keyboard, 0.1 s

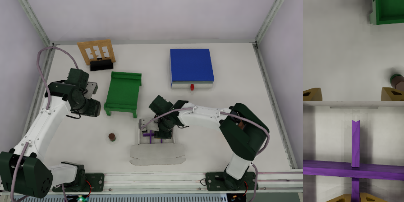R 14 926 365, -34 94 0, -3 -1 100, 4. L -254 801 416, 4 96 26, 99 0 -16, 43. Camera 954, -1 87 50, 100 1 0

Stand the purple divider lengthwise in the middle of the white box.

R> z18
